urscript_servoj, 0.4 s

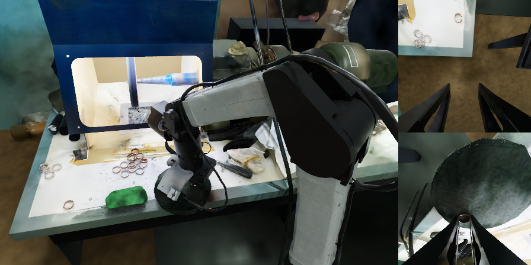R joints 36 108 69 -53 11 -102, 279 -89 38, 8 -18 -98, 67 74 -8, 22. L joints 33 94 74 -76 8 118, 234 375 132, 0 -18 -98, -99 -11 2, 49. Camera -84 3 549, 72 -18 -67, -16 -98 9
servoj([0.6224, 1.8843, 1.2072, -0.9314, 0.1913, -1.7872]) # right
rq_move(198) # right
servoj([0.5817, 1.6361, 1.3001, -1.3336, 0.1467, 2.0515]) # left
rq_move(128) # left

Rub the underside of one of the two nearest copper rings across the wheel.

servoj([0.7653, 1.8720, 1.2054, -0.7633, 0.1287, -1.7911]) # right
rq_move(207) # right
